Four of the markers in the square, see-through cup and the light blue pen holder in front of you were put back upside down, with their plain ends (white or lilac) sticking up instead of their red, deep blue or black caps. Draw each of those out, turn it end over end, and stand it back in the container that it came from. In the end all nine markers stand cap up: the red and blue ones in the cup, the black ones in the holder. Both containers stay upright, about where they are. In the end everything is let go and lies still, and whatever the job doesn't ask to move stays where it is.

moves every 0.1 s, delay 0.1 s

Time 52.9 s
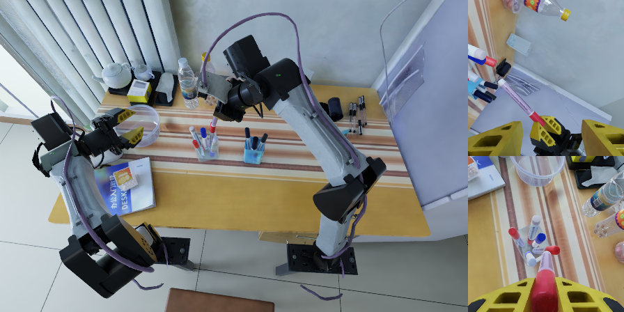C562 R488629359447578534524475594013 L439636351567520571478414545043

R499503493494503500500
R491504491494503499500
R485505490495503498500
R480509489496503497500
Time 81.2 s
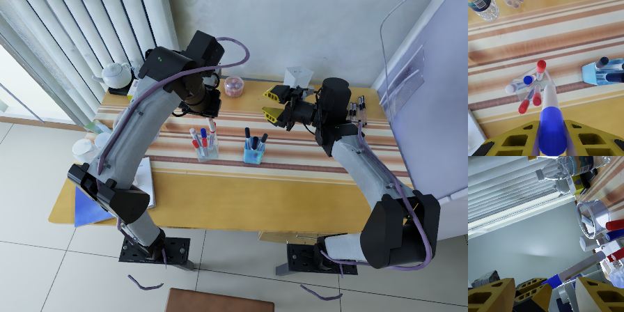C562 R525637370415521549505595469043 L483634357511591540597500475016

L495511510493508503500
L499516511492508503500
L501521510491507504500
L503524509492504503500
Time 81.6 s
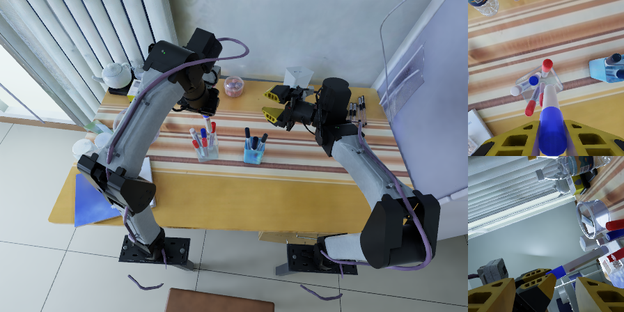C562 R525637370415521549505595469043 L481639361508594532595502470016

L504525510494502502500
L503523509495501501500
L503524508495501501500
L502524508495500501500
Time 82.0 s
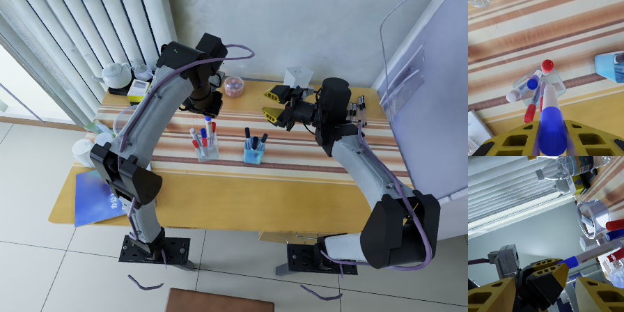C562 R525637370415521549505595469043 L482645364505596527595504469016

L502523506496500501500
L502519503498500499500
L503515501500500498500
L505517501
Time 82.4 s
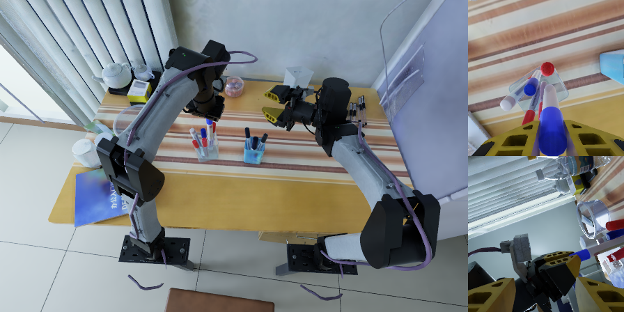C562 R525637370415521549505595469043 L483654365503597522595505469016

L506515500503501497500
L506515500504501497500
L506514500505500496500
L506513501505500496500
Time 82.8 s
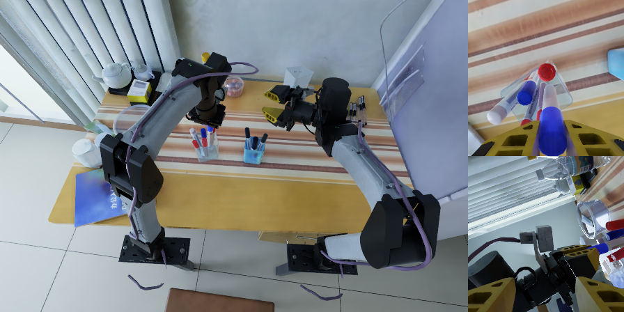C562 R525637370415521549505595469043 L483661364502598521595505469016

L505514501505501496500
L504514501504501496500
L503514500504501497500
L502511500503500497500
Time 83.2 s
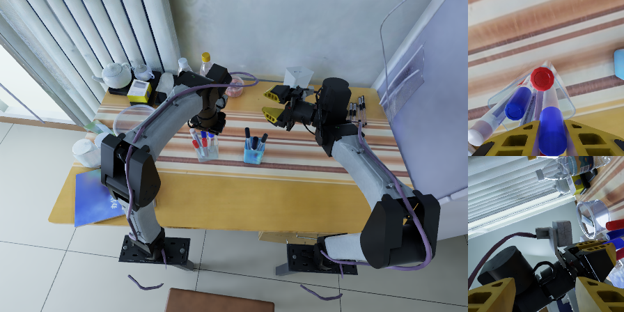C562 R525637370415521549505595469043 L483670364502598521595505468016

L501509499503500497500
L501504499502500498500
L501500498
L501497498501501499500
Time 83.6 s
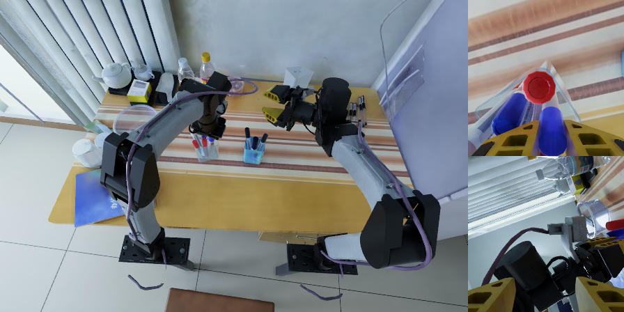C562 R525637370415521549505595469043 L483674364502598521595505468016

L501498497500502500500
L501498496500502500516
L500498496500502500516
L500498496500502500511
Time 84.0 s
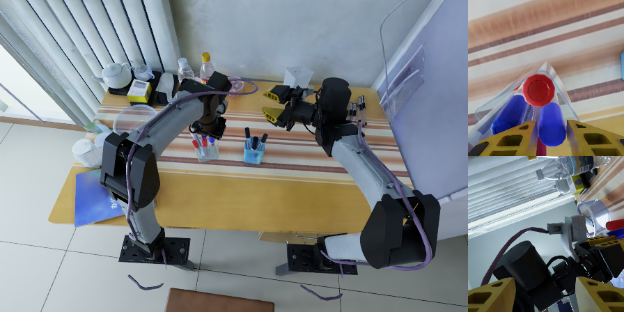C562 R525637370415521549505595469043 L483674364502598521595505468031

L500498496
L500498496
L500498496
L499496494498500500500
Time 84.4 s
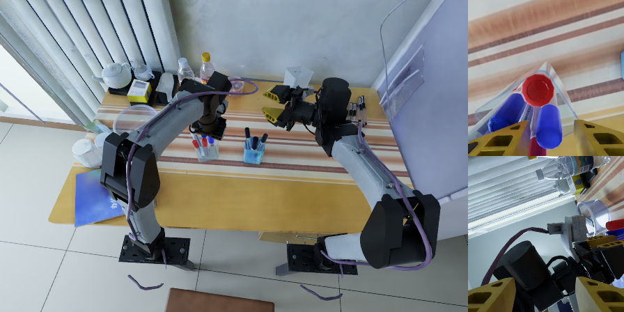C562 R525637370415521549505595469043 L483674364502598521594505468032

L498494493497499500500
L498486493497499500500
L500477496497498499500
L500459500501498496500
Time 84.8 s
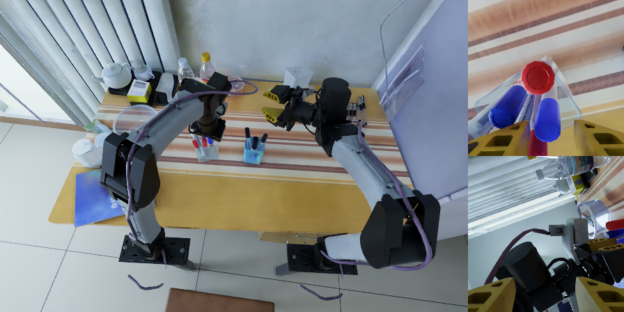C562 R525637370415521549505595469043 L483669362501598520594505467032

L499449500503497494500
L490459498504495492500
L482469496505493490500
L466481489506489488500
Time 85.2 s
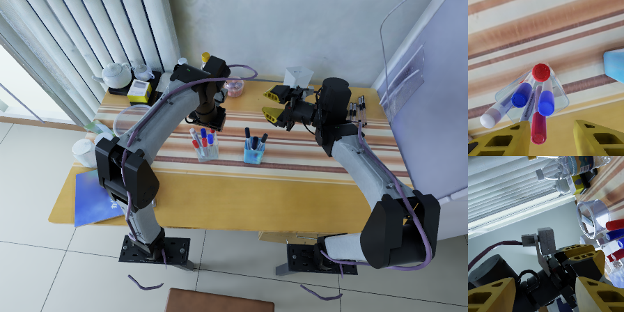C562 R525637370415521549505595469043 L480658363507596526596501471032

L458489485507487486500
L460495485507488486500
L466495489508489486500
L481497497507493490500
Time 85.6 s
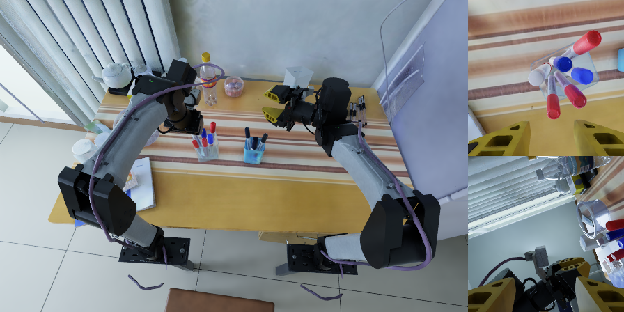C562 R525637370415521549505595469043 L464657356512594532599492486032

L491500500504496494500
L500500505503499496500
L502500505502500496500
L501499504502500497500
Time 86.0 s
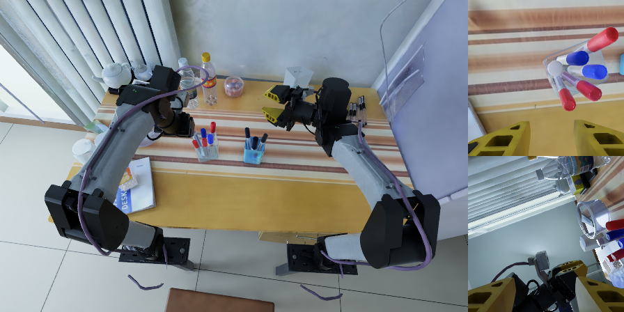C562 R525637370415521549505595469043 L463657355514593533599490487032

L501499504501500497500
L501499504
L500498504
L500498504
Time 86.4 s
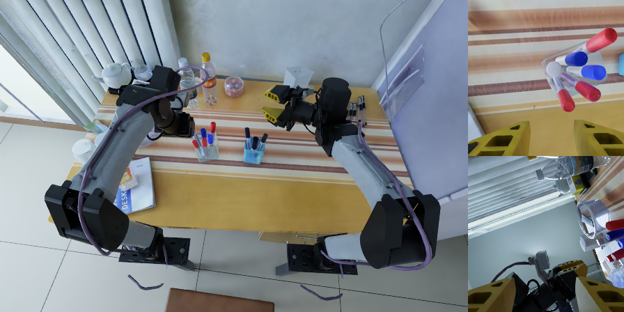C562 R525637370415521549505595469043 L463657356514593533599489487032

L500499504
L501499503
L501499503
L501498503
L501499503
L501499504
L501498503
L501498503
L501499503
L501498503
L501499503
L501498503
L501499503
L501499503
L501499503
L501499503
L501499504
L500499503
L500499503
L500499502
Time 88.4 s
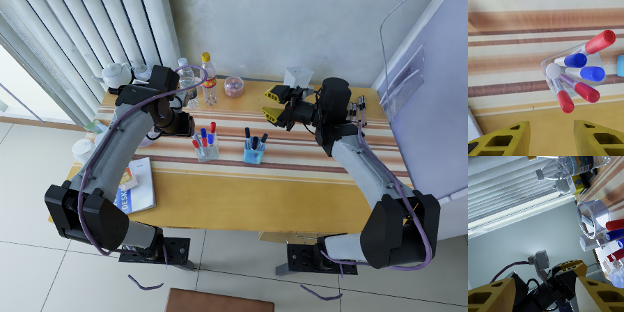C562 R525637370415521549505595469043 L463657356515593534598488487032

L500499502
L500499502
L502501508502498500500
L504503515503497501500
L506509521502495501500
L507517525501494501500
L509524527500493500500
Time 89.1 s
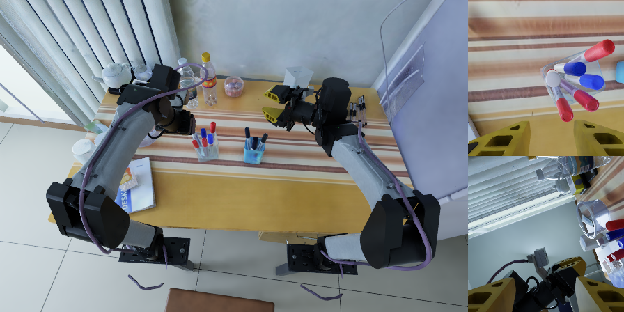C562 R525637370415521549505595469043 L464659360515592535599488489032

L510526528500493500500
L509527522500494499500
L508527516500496499500
L507525509
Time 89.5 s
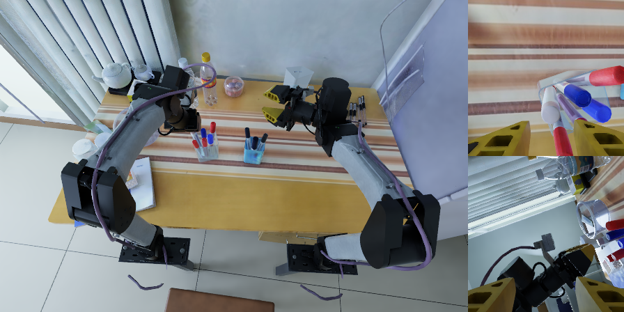C562 R525637370415521549505595469043 L467667365514593535599488494032

L506522507
L505517503501499499500
L503514500500500499500
L503510500500500499495
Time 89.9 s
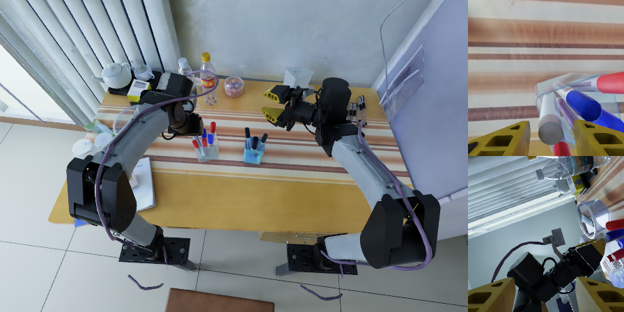C562 R525637370415521549505595469043 L467673365514593534599487494031

L503506501500500499495
L503502502
L502501502
L502502501
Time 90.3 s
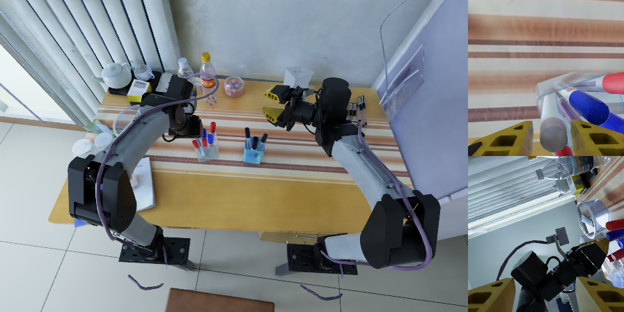C562 R525637370415521549505595469043 L467673365514593535599487494028

L502502501
L502502501
L502502501
L502502501
L502502501
L502502500
L502502500
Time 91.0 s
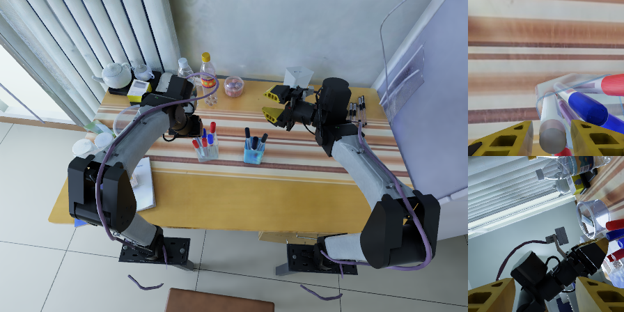C562 R525637370415521549505595469043 L468673365514592535599487494028

L501502500
L500502500
L500502500
L500502499
L500502499
L500502500
L500502500
L500502500
L500502500
L500502500
L500502500
L500502500
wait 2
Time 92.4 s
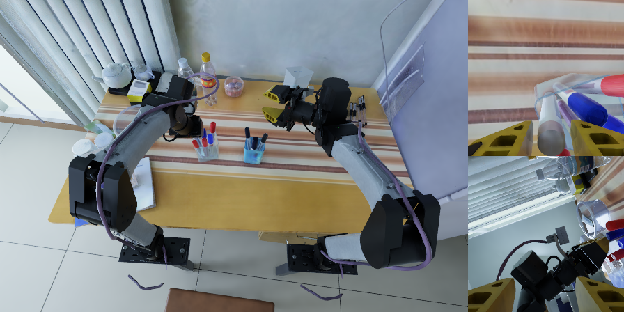C562 R525637370415521549505595469043 L468673365514593535599487494027

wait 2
L500500499500500500495
L500500499500500500495
L500500500500500500492
L500500500500500500492
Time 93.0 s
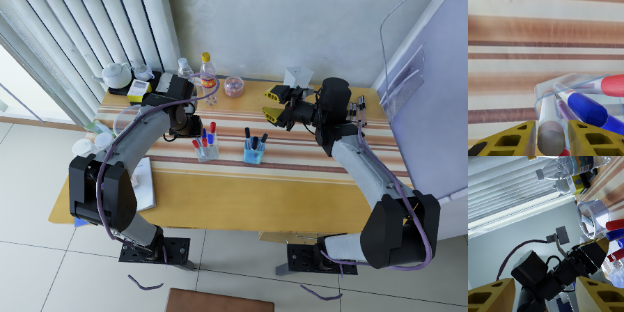C562 R525637370415521549505595469043 L468673365514593535599487494019

L500500500500500500492
L500500499500500500492
L500500499500500500493
L500500500500500500495
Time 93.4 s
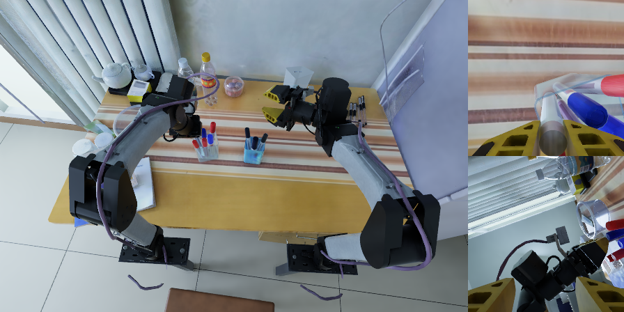C562 R525637370415521549505595469043 L468673365514593535599487494015

L500500500500500500495
R498500501 L499498498500499502506
R495499502500498500500 L499495497499499503500
R487499504500495500500 L500490496498499505500
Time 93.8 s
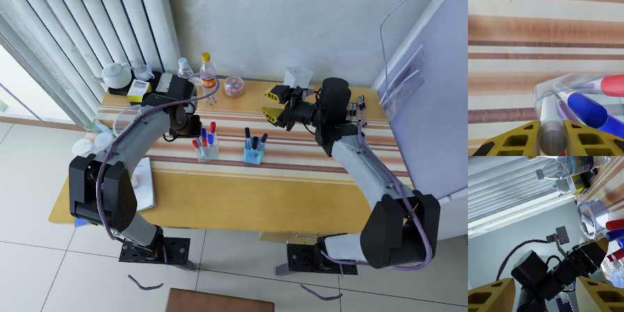C562 R525637370415521548505595469043 L468673365514593535599487495015

R479498506500492500500 L500485494497499507500
R473500508499490500500 L500474495498500508500
R472503508498490500500 L497465495498500508500
R479504506498492500500 L494455495498500505500
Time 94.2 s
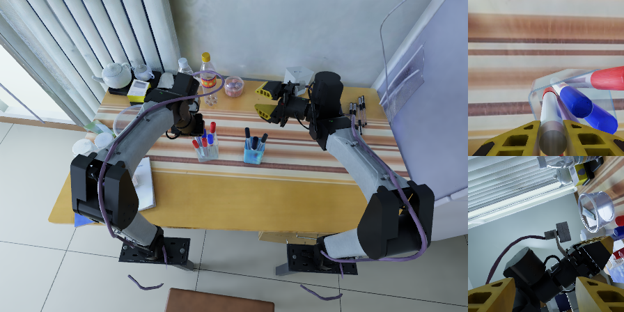C562 R517636372411520541508595470043 L470668364510594533599491494015

R486504504499494500500 L490450493497500502500
R494503503499497500500 L489449491496500500500
R497503503 L490449488495501499500
R498503503 L488446486497501495500
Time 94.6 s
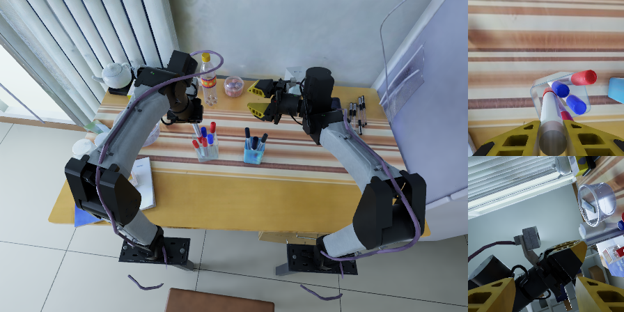C562 R514636372409520537509595470043 L469648366512593535599490494015

R498504503 L486444483500501491500
R498504503 L484452485501497485500
R498504503 L484462490502495480500
R498504503 L490475492501494474500
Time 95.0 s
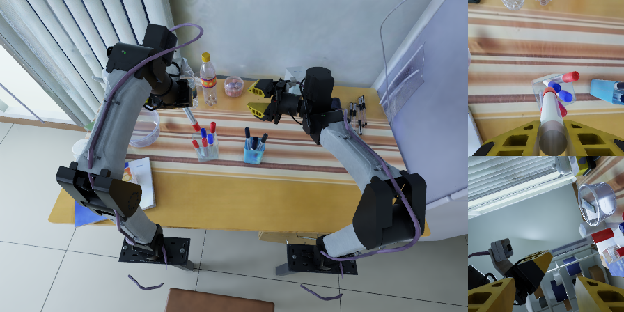C562 R514636372409520537509595470043 L464636366521591537598478499015

R498504503 L497479492501493470500
R499503503 L506484491501493466500
R499502502 L512488492500493464500
L515491495500492463500
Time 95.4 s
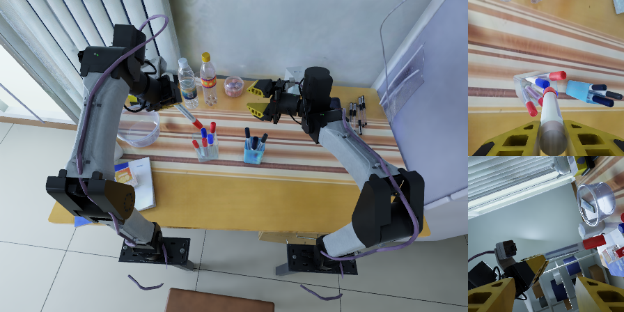C562 R514637373409520536509595469043 L461636364542583536587452511015

L515491498500492462500
L516487499502491460500
L516482499503491459500
L516478500505491459500
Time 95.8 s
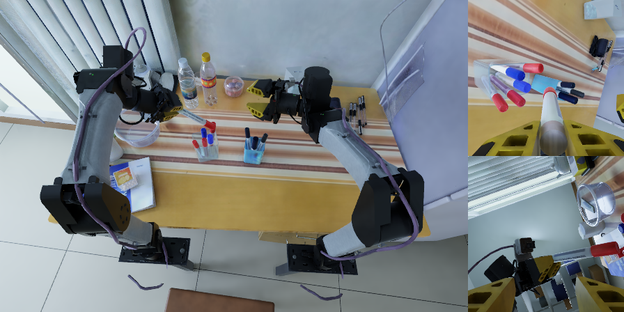C562 R514637373409520536509595470043 L464641362564567536562426527016

L515475501506491460500
L513475502506492462500
L511474502506493464500
L509472503507494468500
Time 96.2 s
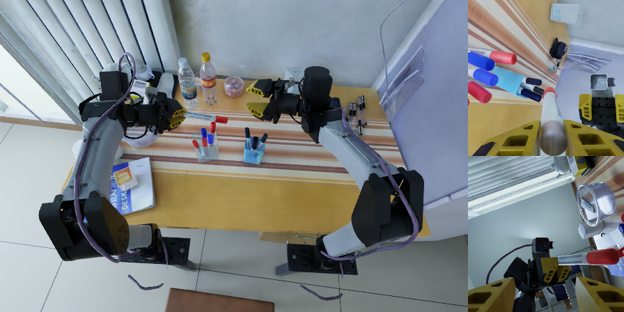C562 R514637373409520536509595469043 L469643361580540545524411538016

L508471502507495472500
L507469501508497477500
L507469499508498480500
L505471499509500486500
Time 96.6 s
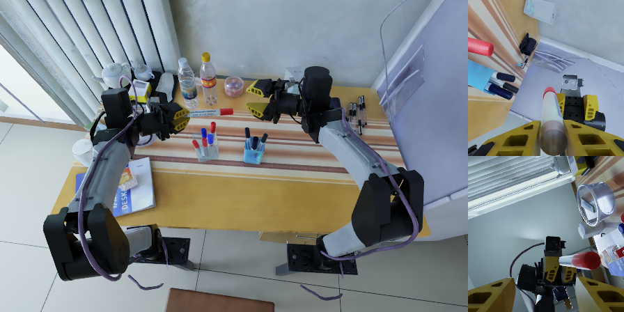C562 R514637373409520536509595469043 L471642361584524549502409541016

L504473498508500491500
L502475498509501495500
L502479496508501498500
L502484495507502499500
